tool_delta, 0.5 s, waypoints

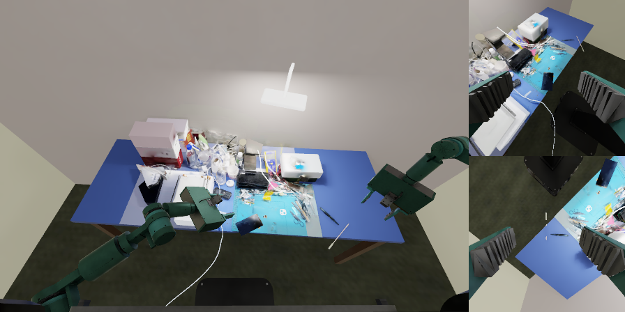R 526 715 311, -15 98 -14, -66 1 75, 80. L -38 726 325, 60 71 37, 53 -1 -85, 80. Base. Camera 1104, 0 79 62, 100 0 0

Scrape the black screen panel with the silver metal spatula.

R475501616500500500500 L416500584
